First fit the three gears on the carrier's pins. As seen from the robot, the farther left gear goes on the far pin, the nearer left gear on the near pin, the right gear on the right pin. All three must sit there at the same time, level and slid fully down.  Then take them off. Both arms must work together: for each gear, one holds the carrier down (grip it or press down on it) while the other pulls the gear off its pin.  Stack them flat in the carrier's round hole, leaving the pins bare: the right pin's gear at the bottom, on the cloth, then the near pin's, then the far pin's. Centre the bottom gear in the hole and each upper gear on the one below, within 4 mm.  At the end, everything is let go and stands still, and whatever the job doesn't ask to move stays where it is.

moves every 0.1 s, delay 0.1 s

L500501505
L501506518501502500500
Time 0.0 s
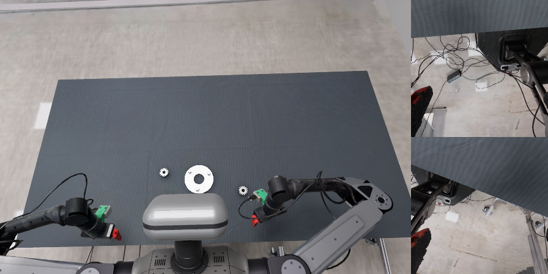C567 R555757275499596471592512537097 L406752259510596473599488495098

L504512536503503501500
L510518554505505501500
L518523566505507501500
L527528575506509501500
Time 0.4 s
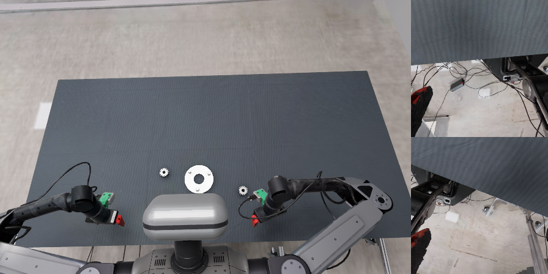C567 R555757275499596471592512537097 L406757276507597479599491493098

L538533578506510501500
L549536576506511501500
L559537572506511500500
L566536564506511500500
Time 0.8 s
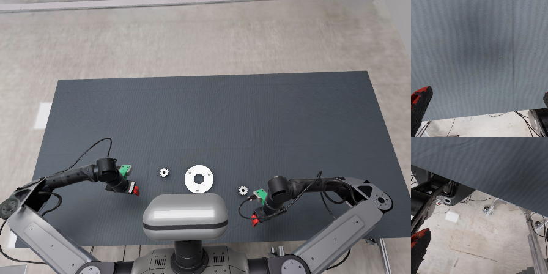C567 R555757275499596471592512537097 L416768308502599489598496483098

L568534554506510500500
L568531542505510500500
L562526530504509500500
L551520519502507500500
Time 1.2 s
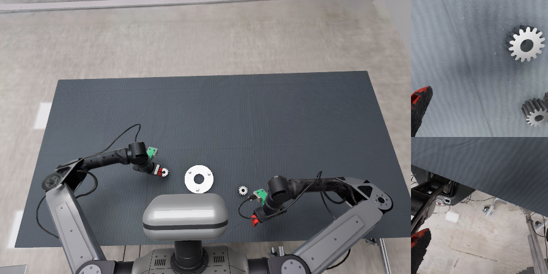C567 R555757275499596471592512537097 L436780331499600499596500473098

L535513508501505500500
L518507501
L507504498
L501503499
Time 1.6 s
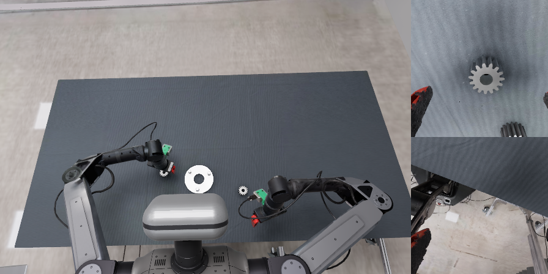C567 R555757275499596471592512537097 L448783335499600501595501468098

L500503499
L500503499
L500503499
L501502499
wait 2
